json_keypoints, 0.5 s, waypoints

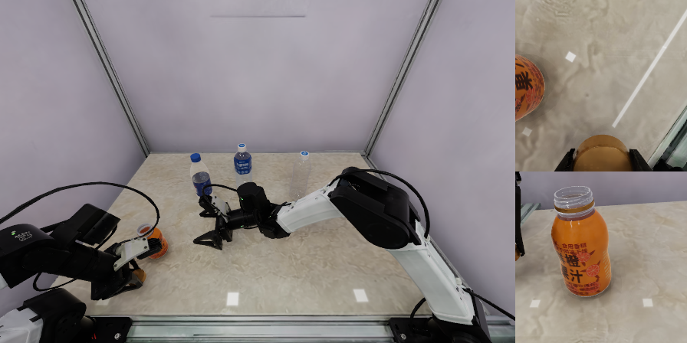R 241 173 82, -8 97 -24, 99 6 -8, 93. L 110 313 58, 16 -29 -94, -85 -53 2, 39. Camera -86 2 574, 76 0 -65, 0 -100 0
{"right": {"points": [249.9, 56.5, 109.9, 184.2, 169.4, 86.2, 297.1, 176.1, 76.9]}, "left": {"points": [91.7, 347.9, 171.6, 85.5, 297.7, 58.9, 135.4, 329.2, 57.6]}}

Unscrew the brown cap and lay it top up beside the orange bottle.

{"right": {"points": [273.6, -92.2, 159.5, 226.5, 31.1, 145.1, 338.4, 23.6, 164.1]}, "left": {"points": [93.8, 349.1, 138.7, 97.1, 302.6, 25.7, 135.4, 328.5, 25.6]}}
